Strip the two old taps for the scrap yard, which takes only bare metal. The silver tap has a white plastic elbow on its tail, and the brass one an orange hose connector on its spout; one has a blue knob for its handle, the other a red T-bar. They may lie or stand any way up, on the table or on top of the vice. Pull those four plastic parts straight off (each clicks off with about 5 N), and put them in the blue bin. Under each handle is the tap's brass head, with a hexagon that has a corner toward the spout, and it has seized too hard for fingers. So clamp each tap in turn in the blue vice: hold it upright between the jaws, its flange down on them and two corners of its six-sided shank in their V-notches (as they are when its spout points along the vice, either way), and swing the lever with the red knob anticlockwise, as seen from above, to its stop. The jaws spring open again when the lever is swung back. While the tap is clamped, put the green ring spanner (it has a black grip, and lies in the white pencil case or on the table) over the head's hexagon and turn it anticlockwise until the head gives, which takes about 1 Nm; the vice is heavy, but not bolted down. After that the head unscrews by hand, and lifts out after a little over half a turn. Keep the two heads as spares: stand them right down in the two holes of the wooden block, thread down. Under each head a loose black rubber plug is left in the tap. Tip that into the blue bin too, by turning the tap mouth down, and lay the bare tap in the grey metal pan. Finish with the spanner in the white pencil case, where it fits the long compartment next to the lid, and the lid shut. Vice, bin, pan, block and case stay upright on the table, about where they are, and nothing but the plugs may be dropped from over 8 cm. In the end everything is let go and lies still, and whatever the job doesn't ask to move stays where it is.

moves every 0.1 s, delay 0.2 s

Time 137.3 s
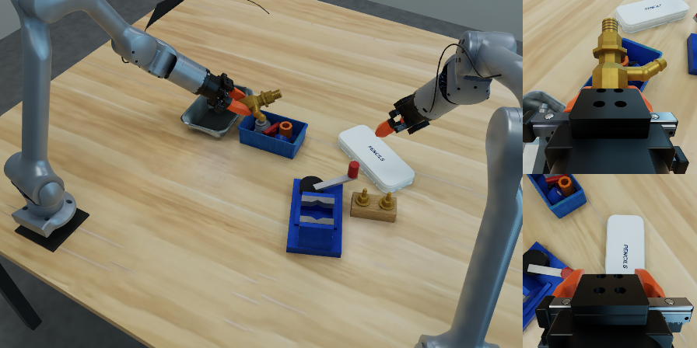C548 R567678443474585545414501449059 L491693481573568509487501599040

L457507521495491522490
L460512520494493521490
L463516518495494519490
L479523510497497511490
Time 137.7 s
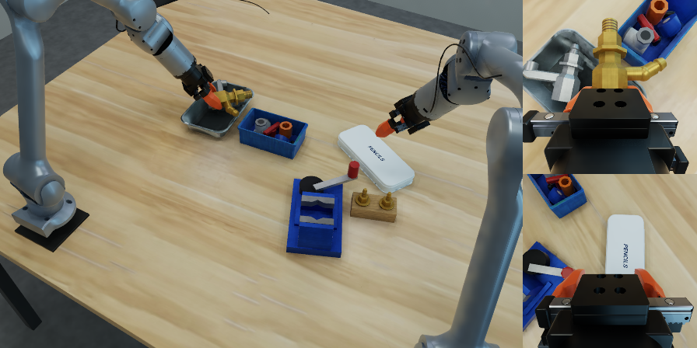C548 R567678443474585545414501449059 L472696489544589511473501596040

L494528503498499504490
L497525499
L498520498
L499514499
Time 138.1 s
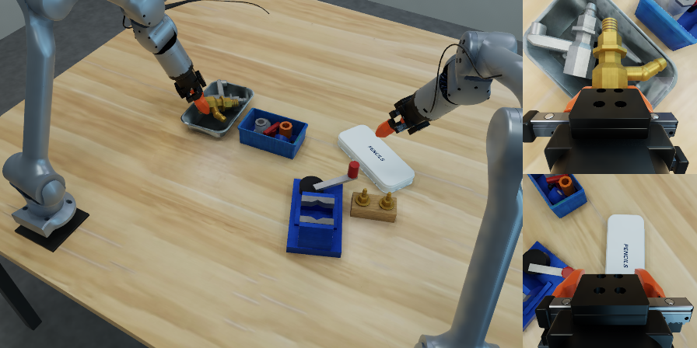C548 R567678442474585545414500449059 L464705493532594510469501595040

L499512498
L499507499500500500514
L499503499500500500509
L498502499499500500506
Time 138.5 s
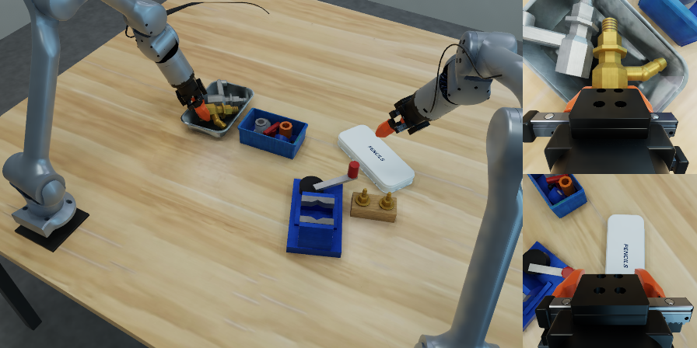C548 R567678443474585545414501449059 L464710493531594510469501595041

L498503497
L498504497
L498504497
L498503497
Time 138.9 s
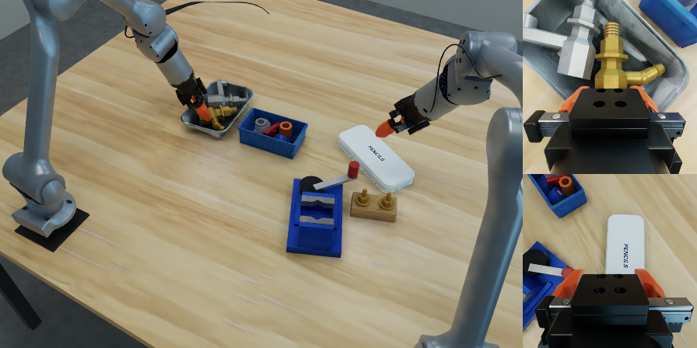C548 R567678443474585545414501449059 L465710494532594510469500595048

L499502498
hold
hold
hold
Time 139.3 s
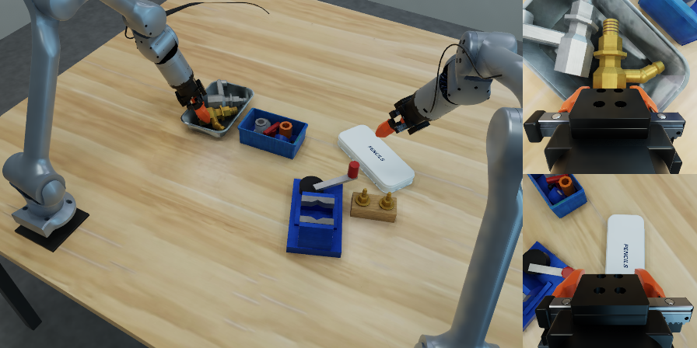C548 R567678443474585545414501449059 L464711493532594509469501595048

hold
L498494499
L495488499
L492475499
L489466498
L484463489
L478465480
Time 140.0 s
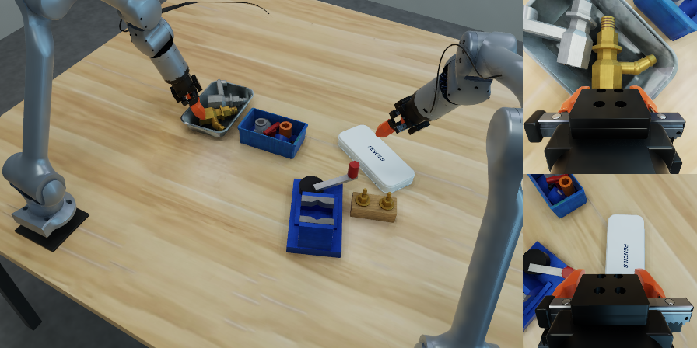C548 R567678443474585545414501449059 L461704491531595508469502595048

L479471478501500500512
L483475482501500500512
L488483489501500500506
L493489494
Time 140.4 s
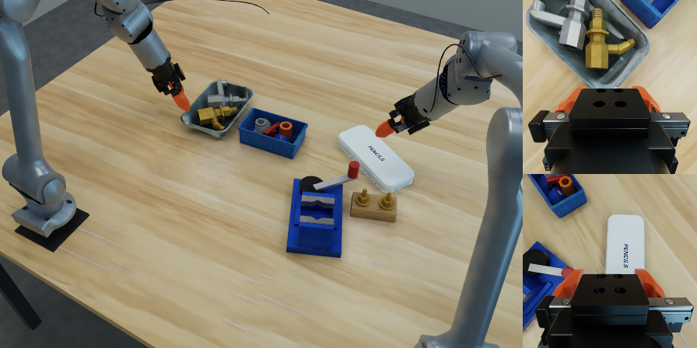C548 R567678443474585545414501449059 L453691483531595508469502595056

L496495498
L499498500
hold
hold
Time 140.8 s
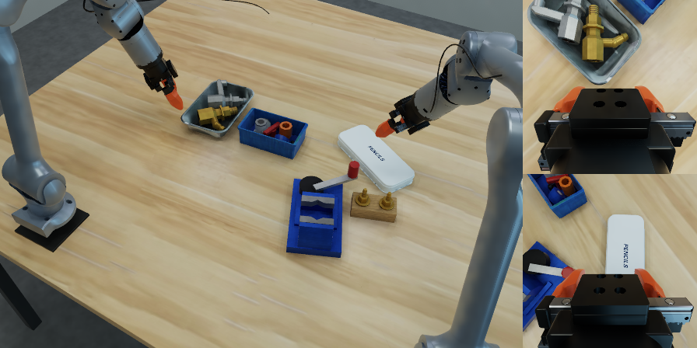C548 R567678443474585545414501449059 L451688480531595509469501595059

hold
hold
hold
hold
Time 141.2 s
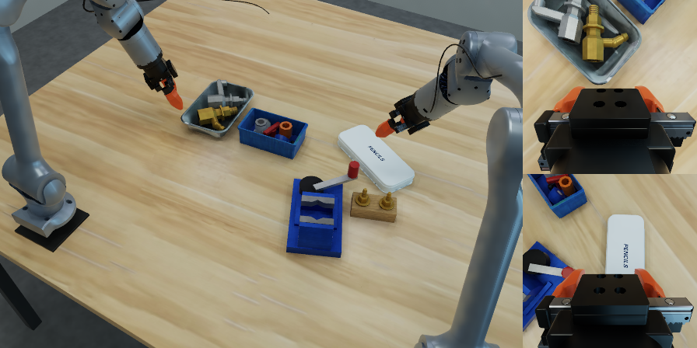C548 R567678443474585545414501449059 L451688480531595509469501595059

hold
hold
hold
hold
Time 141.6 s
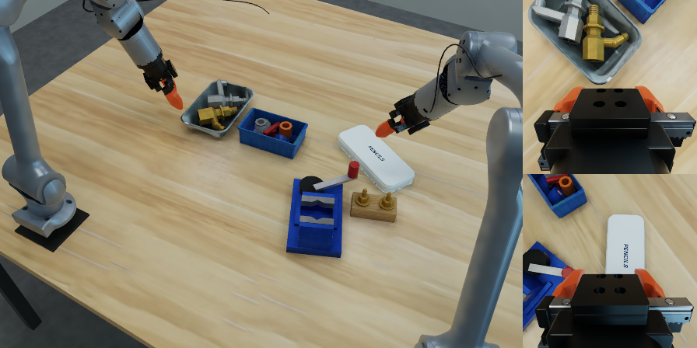C548 R567678443474585545414501449059 L451688480531595509469501595059

hold
hold
hold
hold
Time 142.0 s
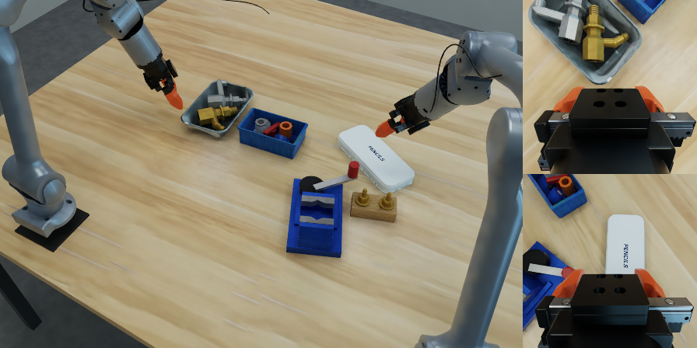C548 R567678443474585545414501449059 L451688480531595509469501595059

done
